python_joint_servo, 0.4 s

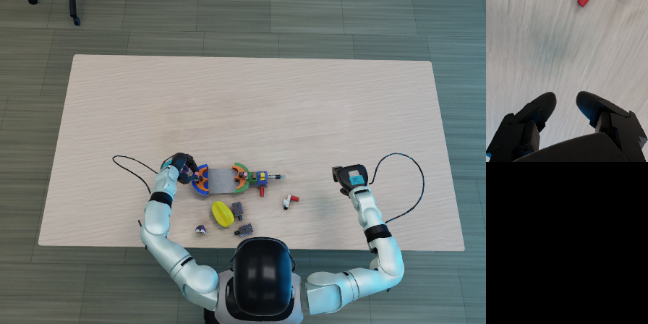R joints -37 -78 39 7 -16 0 2, 320 -264 147, 1 1 -100, 90 44 2, 23, tips -11 66 126, -10 97 124, -47 42 56. L joints -79 63 -95 37 -51 9 -10, 346 216 105, -22 -64 -73, 95 3 -31, 10, tips 9 71 124, 9 90 127, 46 40 54. Camera 59 57 1200, 30 0 -95, 3 -100 1
right.servo_j([-0.645, -1.363, 0.686, 0.128, -0.275, 0.009, 0.031])
right.gripper.move(0.023)
right.move_thumb(-0.011, 0.066, 0.126)
right.move_index(-0.010, 0.097, 0.124)
right.move_middle(-0.047, 0.042, 0.056)
left.servo_j([-1.371, 1.093, -1.651, 0.644, -0.898, 0.163, -0.168])
left.gripper.move(0.010)
left.move_thumb(0.009, 0.071, 0.124)
left.move_index(0.009, 0.090, 0.127)
left.move_middle(0.046, 0.040, 0.054)

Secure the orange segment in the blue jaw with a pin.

right.gripper.move(0.029)
right.move_thumb(-0.011, 0.067, 0.126)
right.move_index(-0.010, 0.096, 0.123)
left.servo_j([-1.349, 1.066, -1.660, 0.689, -0.889, 0.142, -0.176])
left.gripper.move(0.000)
